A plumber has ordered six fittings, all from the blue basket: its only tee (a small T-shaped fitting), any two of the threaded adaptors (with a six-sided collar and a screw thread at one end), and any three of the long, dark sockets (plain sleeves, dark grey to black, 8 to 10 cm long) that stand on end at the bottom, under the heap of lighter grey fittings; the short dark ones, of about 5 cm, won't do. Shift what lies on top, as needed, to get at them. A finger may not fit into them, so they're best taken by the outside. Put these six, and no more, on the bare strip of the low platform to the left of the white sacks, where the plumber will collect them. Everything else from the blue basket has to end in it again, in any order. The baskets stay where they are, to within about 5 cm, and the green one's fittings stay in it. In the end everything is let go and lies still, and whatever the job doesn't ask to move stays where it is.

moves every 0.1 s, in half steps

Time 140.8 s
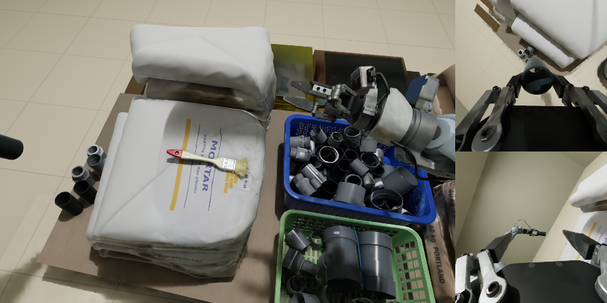C557 R525591339405492530508588548101e608559237 L361632336506594534556525421054e403540238

L441486462498486507490e504496482
L477494485e502498493
L494498496
hold
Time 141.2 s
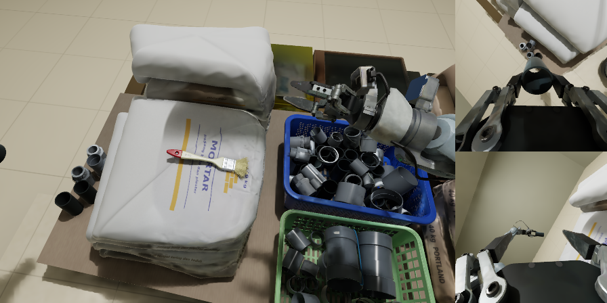C557 R525591339405492530508588548101e608559237 L356631333503594534559526423054e404540237

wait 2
L500510506e499502509
L508540527497492497490e497506533
L519584546493484492490e493514568
L527628556488478490490e488524598
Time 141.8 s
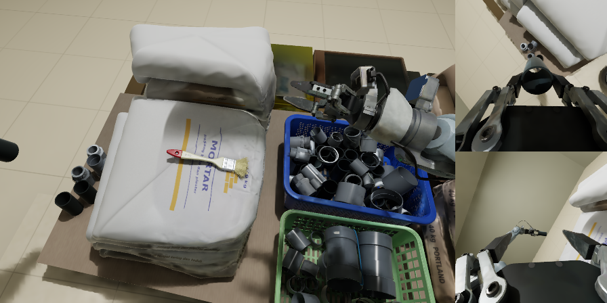C557 R525591339405492530508588548101e608559237 L358641341503594533566523429054e403542245

L524664549483472489490e486538615
L521692529477466489490e485552624
L513708495472462493490e485564622
L507710466469462496490e483574612
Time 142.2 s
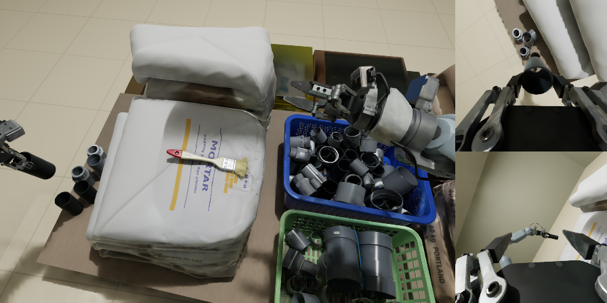C557 R525591339405492530508588548101e608559237 L360679346501598519584510447054e400552268

L502696440468464499490e484576597
L499668426468468501490e485572578
L500624428473476501490e488558555
L499574451484486502490e493536532
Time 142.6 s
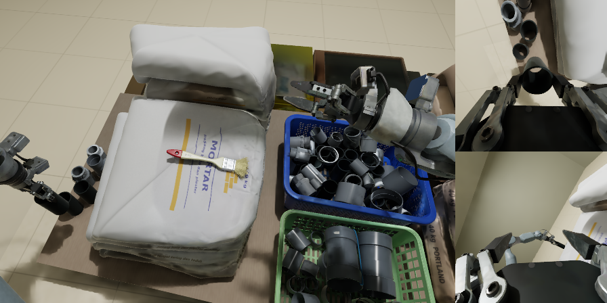C557 R525591339405492530508588548101e608559237 L359709332498600500594502465054e397564282

L501530480494496500490e498514513
L504508494
L504504499
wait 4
L499530498
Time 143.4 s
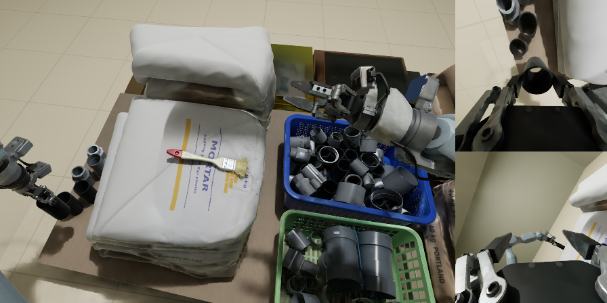C557 R525591339405492530508588548101e608559237 L359712331498600499594501466054e397567284

L499560498
L501558496
L502556499
L499564504
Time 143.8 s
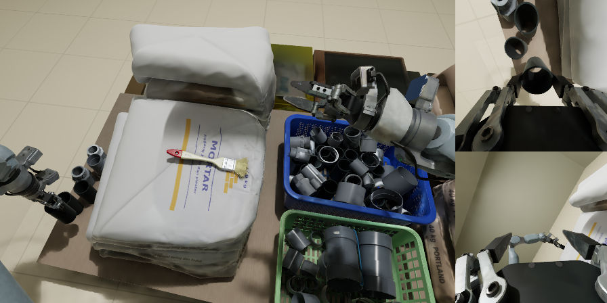C557 R525591339405492530508588548101e608559237 L360724331498600499594501466054e394574288

L501548497
L499548498
L498552507
L499546498
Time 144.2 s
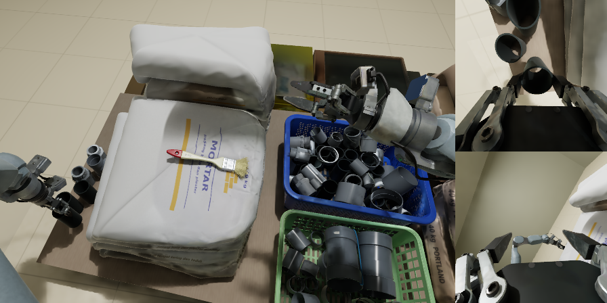C557 R525591339405492530508588548101e608559237 L360734331498600498594501466054e391582291

L499536498
L499532503
L500530500
L498526501
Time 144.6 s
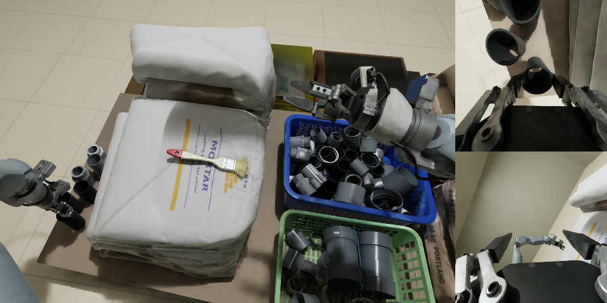C557 R525591339405492530508588548101e608559237 L360741331498600498594501466054e390587293

L499520503
L498516501
L499510503
L498508501
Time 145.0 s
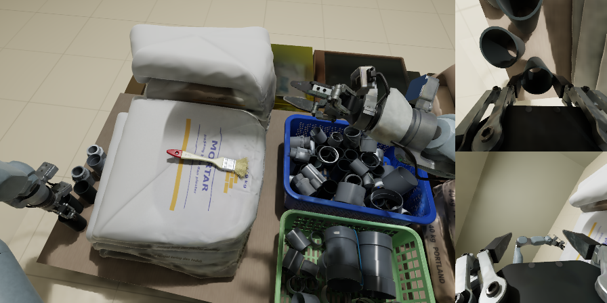C557 R525591339405492530508588548101e608559237 L360744331498600498594501466054e390589294

L499508503
L500510500
L500512500
L498508501500500500518
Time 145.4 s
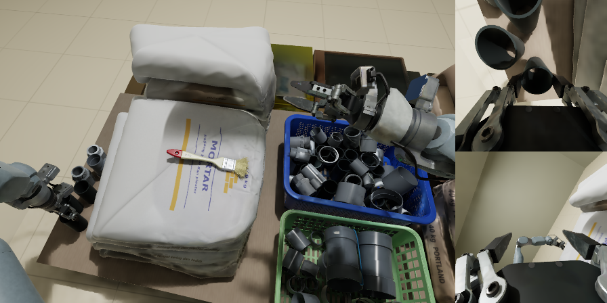C557 R525591339405492530508588548101e608559237 L360746331498600498594501466054e390591294

L498504501500500500518
L499502503500498500515
L500502500500498500505
hold
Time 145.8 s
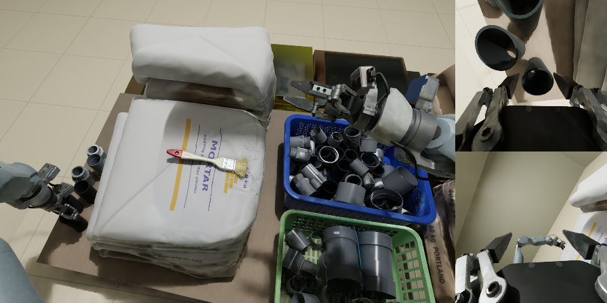C557 R525591339405492530508588548101e608559237 L360746331498600498594501466070e390590294

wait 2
L500462500
L500424500
L499406504
L500408500
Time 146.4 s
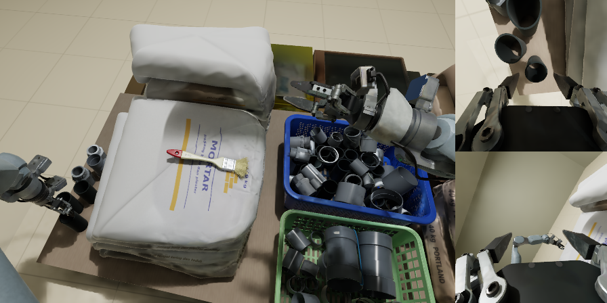C557 R525591339405492530508588548101e608559237 L360734331498600498594501466070e391582291

L499408498
L500406500
L500406500
L497408499
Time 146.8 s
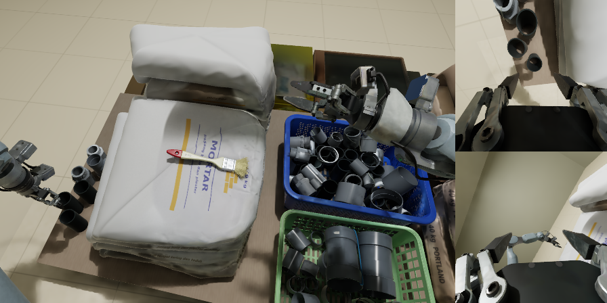C557 R525591339405492530508588548101e608559237 L360715331499600498594501466070e396569285

L497446499
L498484501
L500500494
L501500496
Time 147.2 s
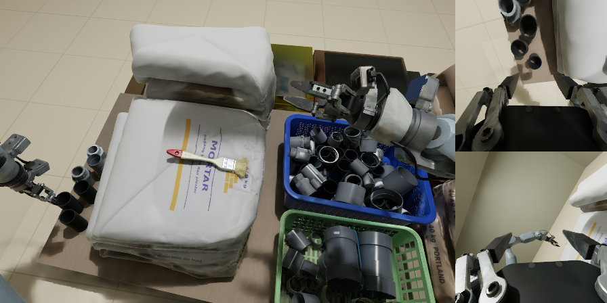C557 R525591339405492530508588548101e608559237 L360709331498600499594501466070e398565283

hold
hold
hold
hold
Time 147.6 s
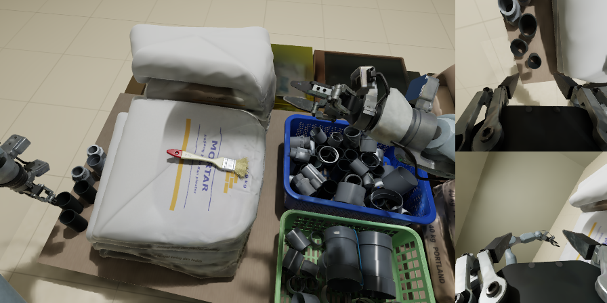C557 R525591339405492530508588548101e608559237 L360709331498600498594501467070e398565283

hold
hold
hold
hold
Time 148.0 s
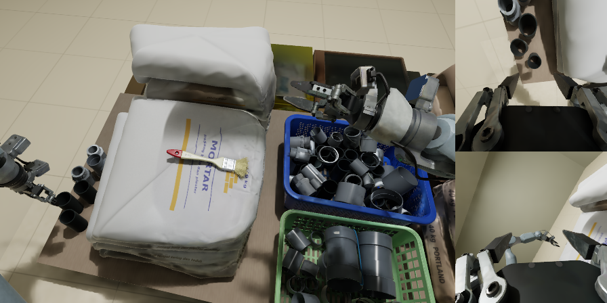C557 R525591339405492530508588548101e608559237 L360709331498600498594501467070e398565283

hold
hold
hold
hold
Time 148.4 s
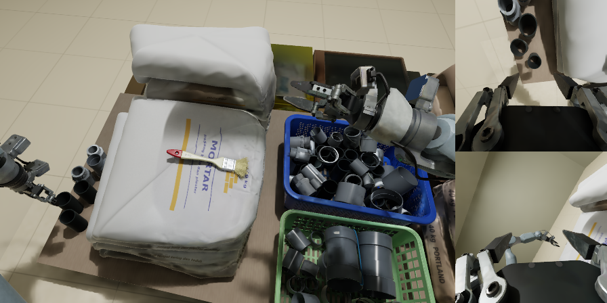C557 R525591339405492530508588548101e608559237 L360709331498600498594501467070e398565283

done
